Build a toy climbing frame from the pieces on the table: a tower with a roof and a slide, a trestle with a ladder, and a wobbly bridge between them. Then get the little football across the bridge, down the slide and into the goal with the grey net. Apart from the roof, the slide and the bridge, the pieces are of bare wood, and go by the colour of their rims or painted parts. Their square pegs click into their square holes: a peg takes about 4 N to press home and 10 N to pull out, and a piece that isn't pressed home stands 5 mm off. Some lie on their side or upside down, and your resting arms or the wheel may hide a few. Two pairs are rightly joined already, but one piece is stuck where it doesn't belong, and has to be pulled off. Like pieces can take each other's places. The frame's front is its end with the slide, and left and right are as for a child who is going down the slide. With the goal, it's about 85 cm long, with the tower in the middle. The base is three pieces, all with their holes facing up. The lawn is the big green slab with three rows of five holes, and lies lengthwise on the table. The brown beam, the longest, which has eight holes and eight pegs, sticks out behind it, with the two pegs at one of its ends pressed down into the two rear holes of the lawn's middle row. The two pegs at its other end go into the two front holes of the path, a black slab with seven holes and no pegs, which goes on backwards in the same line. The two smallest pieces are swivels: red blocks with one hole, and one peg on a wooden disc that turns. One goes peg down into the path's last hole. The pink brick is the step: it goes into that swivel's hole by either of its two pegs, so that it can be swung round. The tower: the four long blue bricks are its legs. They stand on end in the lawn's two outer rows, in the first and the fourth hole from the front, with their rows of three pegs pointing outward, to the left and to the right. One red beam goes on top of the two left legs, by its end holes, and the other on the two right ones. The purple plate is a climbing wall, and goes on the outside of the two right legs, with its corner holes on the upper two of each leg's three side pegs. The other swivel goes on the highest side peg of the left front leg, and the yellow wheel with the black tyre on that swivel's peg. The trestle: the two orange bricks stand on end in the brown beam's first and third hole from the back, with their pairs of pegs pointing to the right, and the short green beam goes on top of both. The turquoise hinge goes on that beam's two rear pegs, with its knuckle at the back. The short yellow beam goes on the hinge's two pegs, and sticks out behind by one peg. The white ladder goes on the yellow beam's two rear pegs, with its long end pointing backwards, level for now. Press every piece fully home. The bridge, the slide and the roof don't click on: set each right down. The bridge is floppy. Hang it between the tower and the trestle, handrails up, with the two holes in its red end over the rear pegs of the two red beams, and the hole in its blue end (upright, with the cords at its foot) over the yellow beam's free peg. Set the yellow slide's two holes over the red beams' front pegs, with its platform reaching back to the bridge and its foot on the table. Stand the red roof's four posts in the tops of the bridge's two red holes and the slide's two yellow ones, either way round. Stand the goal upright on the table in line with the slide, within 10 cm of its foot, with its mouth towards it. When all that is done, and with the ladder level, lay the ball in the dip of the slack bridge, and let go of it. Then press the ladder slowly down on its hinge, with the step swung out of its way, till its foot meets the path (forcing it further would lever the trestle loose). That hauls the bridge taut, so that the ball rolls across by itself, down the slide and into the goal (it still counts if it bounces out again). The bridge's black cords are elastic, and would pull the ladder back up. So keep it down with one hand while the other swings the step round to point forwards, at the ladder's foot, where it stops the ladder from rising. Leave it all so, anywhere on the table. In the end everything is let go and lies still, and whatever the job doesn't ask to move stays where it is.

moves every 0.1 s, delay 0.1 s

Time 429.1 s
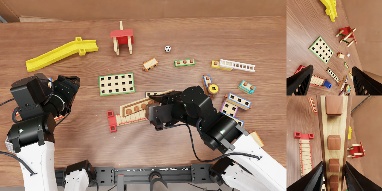C570 R504653305421538547509430571031 L446651314528566570545427551068

R499459498528491520490 L569446468497534474506
R500466497525493517490 L568448465496533472500
R501478496518494512490 L566450460495531471500
R501487495511496508490 L565450458495530470500
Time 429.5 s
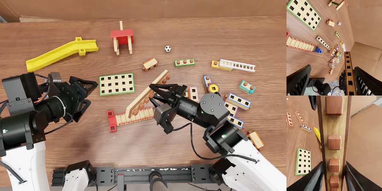C570 R504641308413506549521415549031 L464638303560561552540421546074

R500494495505497504490 L557457460495526471500
R500495496502498503490 L549464462493522473500
R500495497 L535474470493516479500
R500495498 L524481478493511484500
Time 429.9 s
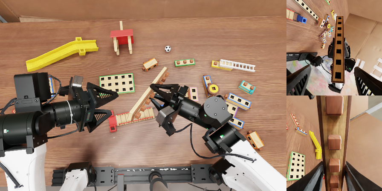C570 R504640307412499547524413543031 L482627290586543528530414542074

R500495498 L514488487495506489500
R500495498 L509493492496504493500
R500496498 L505497495497503495500
R500496499 L504499497497503496500
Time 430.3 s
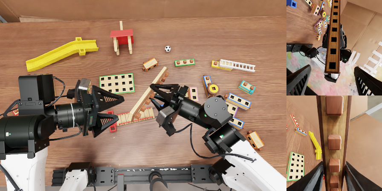C570 R504640307412499547524413543031 L484624288589538524526413543074

R500497499 L504499498497502496500
R500497499 L503500498497502497500
R500498499 L503501498498502498500
R500498499 L502500499
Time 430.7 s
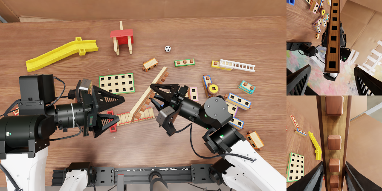C570 R504640307412498547525413543031 L485624287590536522524413544074

R501498499
R501498499
R501498499
hold
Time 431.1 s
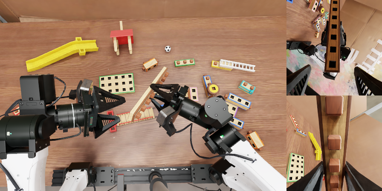C570 R504639306412498547525413543031 L485624287591536521524413544074

hold
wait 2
L502501501
L505502502
L510504504
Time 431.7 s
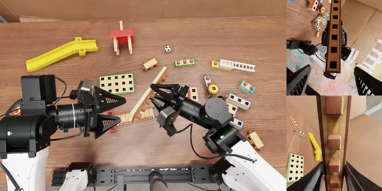C570 R504639306412498547525413543031 L486624287591535520524413543074

L513506505
L514508504496497502500
L514510505494496502500
L513511507494495502500
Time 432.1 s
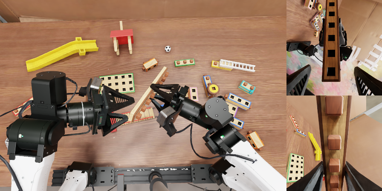C570 R504639306412498547525413543031 L492625287592534517525411538074

L511510508494494502500
L506507508495494502500
L503505508496494502500
L500503507498495501500
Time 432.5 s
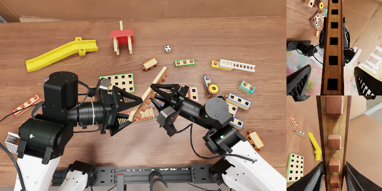C570 R504639306412498547525413543031 L496628288592535517526413542074

L499502506499495501500
L499501505500496501500
L499500505501496501500
L498500505501497501500
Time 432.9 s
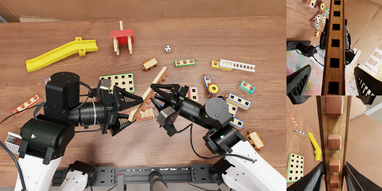C570 R504639306412498547525413543031 L496628288592536518525414544074

L498500505500497501500
L498500504500497501460
L499499504500498501460
L499499503501499500460
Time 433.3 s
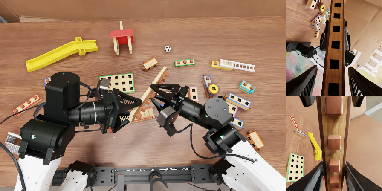C570 R504639306412498547525413543031 L496628289591537520525414544035

L499499502501499500466
L499499501501499500470
L500499501500499500470
L500499501500499500470
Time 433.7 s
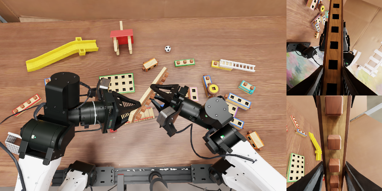C570 R504639306411498546525413544031 L496628289591537520525414544032

hold
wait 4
R499500500500500500523
R499500500500500500523
R499500500500500500519
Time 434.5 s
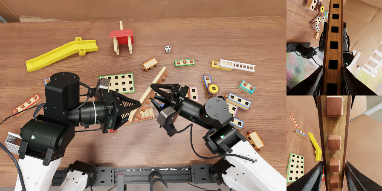C570 R504639306411498546525413543043 L496628290591537521525414544032

L500500497
L501499497501503499490
L501499497501503499490
R502501500 L501499496501503499490
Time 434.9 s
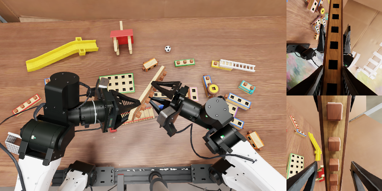C570 R504639306411498546525413543053 L496628290590537522524414545032

R503501499 L501500497
R509501495 L501500498
R514502492
R519506489
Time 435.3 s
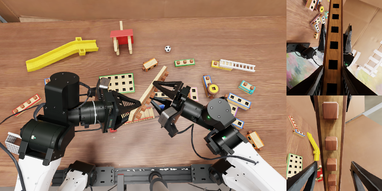C570 R506637306412496548527413541053 L496628289591536521525413543032

R520509486498498498500
R517511487497497498500
R512510488498496498500
R504510491498496498500 L498505507502500503490
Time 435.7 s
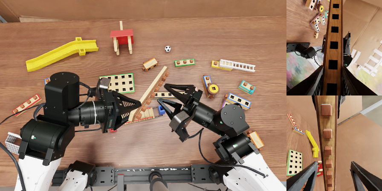C570 R513636303413495550528413540053 L496628289591536520525413543032

R500511494497496498500 L497508514505500504490
R498512496497497498500 L496512524515503507490
R498512498497497498500 L495516533523506510490
R498512498497498498500 L494520535531510513490
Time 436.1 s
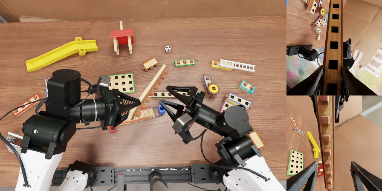C570 R514636302412495548527413541053 L495632294590539520531412536032

R499511498497498498500 L494519534537512514490
R499509499498499499500 L493519533540514515490
R499505499 L493519530541516515490
R499502500 L493522530540517515490
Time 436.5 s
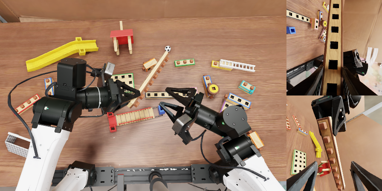C570 R514639301412498547525413543053 L494639303588544520543410507032

L493523530540518516490
L492524529540518516490
L492525529540519516490
L492526529539519516490
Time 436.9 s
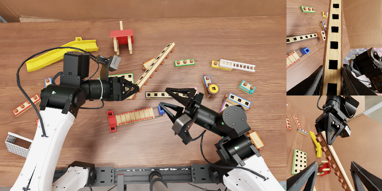C570 R514639301412498547525413543053 L493647312585549521553424462032

L492528529538520516490
L491530529537521516490
L490530528537521516490
L490530529537522516490
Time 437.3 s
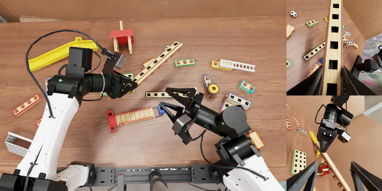C570 R514639301412497547525413543053 L491656321582554521551450429032

L490530529536523516490
L490533530535524516490
L489532533536524516490
L488534537536525515490
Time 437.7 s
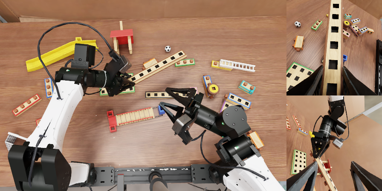C570 R514639301412497547525413543053 L489668327579559518538477410031

L487536541534524515490
L486544543526520514490
L485549543519515513490
L486546537511509510490
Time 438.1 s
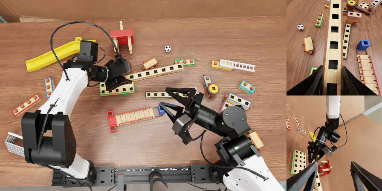C570 R514639301412497547525413543053 L485686338574565515515506401031

L488541531505504507490
L491530521501501504490
L494523515499500502490
L496514512
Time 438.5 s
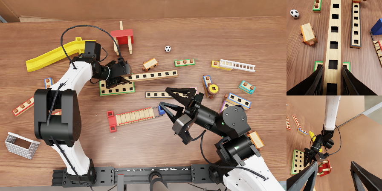C570 R514639301412497547525413543053 L482700343571570511510506401031

L497509511500499501490
L497503511
L497500511
L497498511
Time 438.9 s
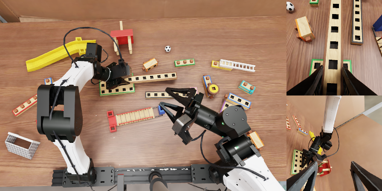C570 R514639301412497547525413543053 L482702343570570510510504401031

L498498510
L498499508
L499499505
L499500503
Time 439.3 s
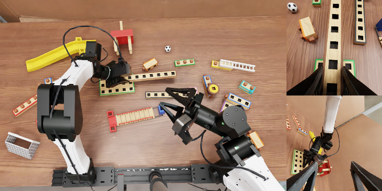C570 R514639301412497547525413543053 L482702345570570511510506401031

hold
hold
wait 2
L501501500
L501503499
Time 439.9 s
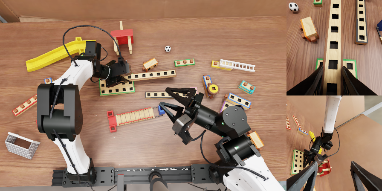C570 R514639301412497547525413543053 L482702346570570512511506401031

L502506497498500500490
L504510495496500500490
L504513494495500500490
L505513493495501500490
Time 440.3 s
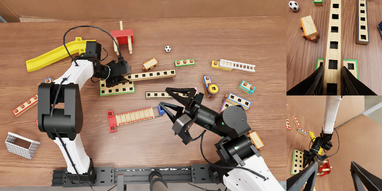C570 R514639301412497547525413543053 L482704346570570511512504401031

L504510494497501500490
L504507495
L504504495
L504504494
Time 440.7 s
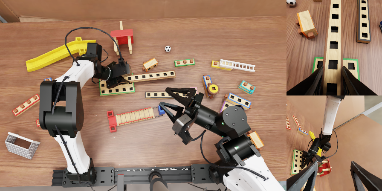C570 R514639301412497547525413543053 L482706346570571510512503401031

L504504493
L503504493
L503504493
L503504493
L503504493
L503503495
